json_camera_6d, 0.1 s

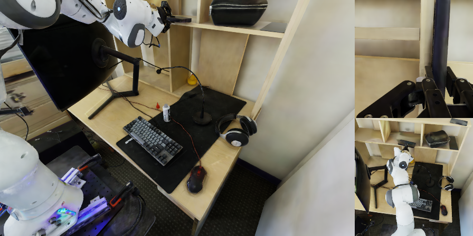R -29 -535 783, 53 -40 75, 10 -85 -52, 20. Camera 617, -2 -75 -66
{"arm": {"position": [-0.029, -0.535, 0.783], "rotation": [-0.844, -0.352, 0.404, 0.104, -0.847, -0.521], "gripper": 0.020}}

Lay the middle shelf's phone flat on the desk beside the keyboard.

{"arm": {"position": [-0.033, -0.544, 0.767], "rotation": [-0.845, -0.337, 0.414, 0.092, -0.856, -0.508], "gripper": 0.000}}
